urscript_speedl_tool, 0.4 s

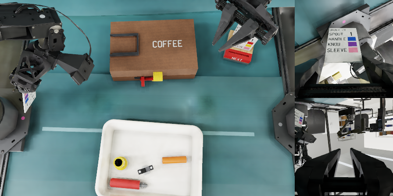R 159 540 301, -69 35 -64, 66 -7 -75, 16. L -314 617 239, -52 79 -32, -15 -45 -88, 63. Camera 792, -2 95 30, 100 2 0

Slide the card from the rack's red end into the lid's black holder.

speedl(in_tool([0.000, 0.000, 0.000, 0.00, 0.00, 0.00]), a=5) # right
rq_move(194) # right
speedl(in_tool([0.056, -0.017, 0.020, -0.49, 1.03, 0.54]), a=5) # left
rq_move(174) # left
